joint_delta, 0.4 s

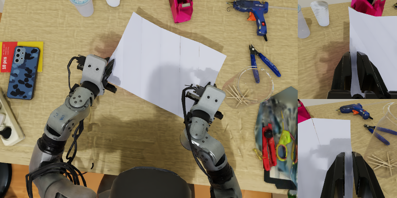R joints -27 -17 18 -31 52 43 -69, 326 -137 116, 86 -28 -42, -31 -95 -1, 9. L joints -27 44 0 -24 -56 54 13, 356 152 122, 85 -27 -46, -29 -96 2, 8. Camera 149 32 844, 16 0 -99, 14 -99 2

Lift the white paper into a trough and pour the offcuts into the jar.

R522507526540463458532491 L520508467547554448445492
